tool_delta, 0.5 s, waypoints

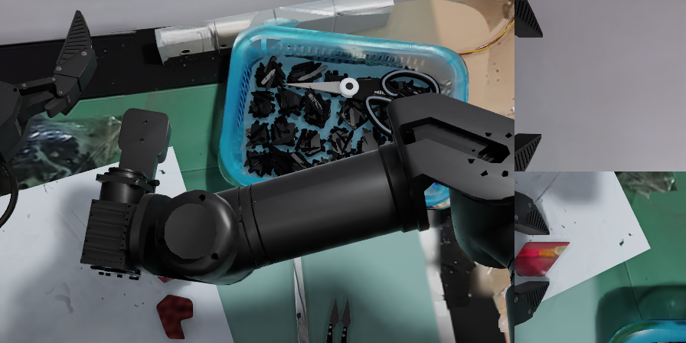R -120 958 120, 0 100 0, 99 0 -14, 59. L -226 698 344, 19 25 95, 98 2 -20, 108. Camera 974, 0 97 23, 100 0 0

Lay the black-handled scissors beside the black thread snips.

R520518452498501483501
